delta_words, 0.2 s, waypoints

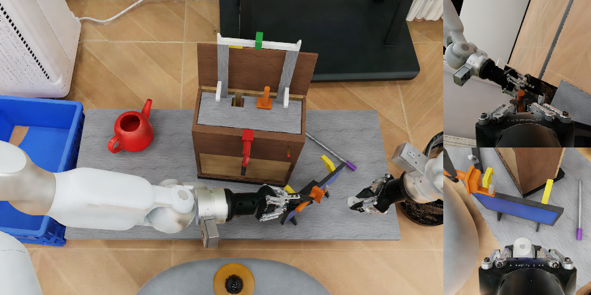R 323 924 292, -36 93 11, 55 11 83, 32. L 191 837 265, 99 14 9, -10 93 -35, 11. Camera 1233, 0 90 43, 100 0 0

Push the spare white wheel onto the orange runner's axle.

R left 7 up 43 away 16 ccw 9 tipleft 2 close 32 L right 0 close 11
